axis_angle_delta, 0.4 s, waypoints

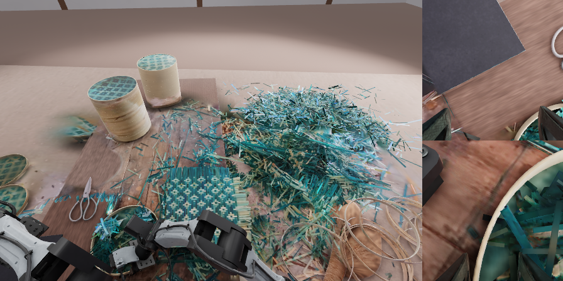R 111 276 15, -35 58 -73, 85 53 2, 38. L 144 546 193, 17 37 -91, 91 -41 0, 70. Camera -79 -11 847, 70 -1 -71, -3 -100 -1

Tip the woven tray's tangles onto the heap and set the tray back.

right position: -0.2 -0.5 0.0; rotation: -0.97 0.26 0.03 1.9; gripper: 0.0
left position: 0.0 0.0 0.0
